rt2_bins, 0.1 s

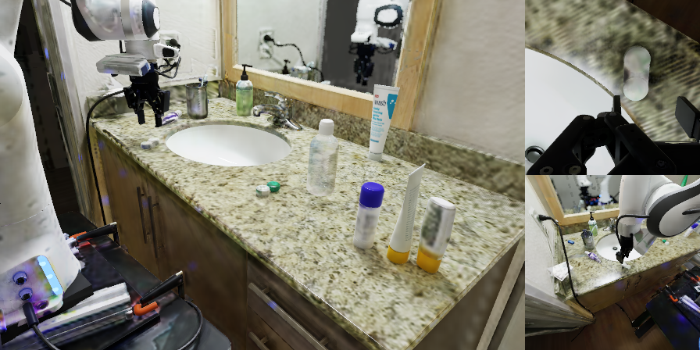R 428 312 63, 1 -1 -100, -34 94 -1, 55. Camera -92 -580 377, 67 60 -43, 67 -74 2

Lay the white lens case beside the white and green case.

0 126 126 128 128 128 128 94
